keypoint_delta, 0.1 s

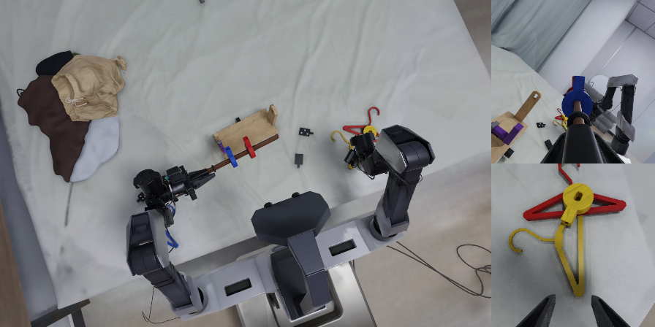R 412 1221 190, 8 98 19, 87 2 -50, 36. L -110 1002 121, 91 8 42, 37 -64 -68, 20. Camera 1302, 0 99 15, 100 0 0

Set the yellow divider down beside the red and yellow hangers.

R499513492504503489497501494 L500500500493513513507487486
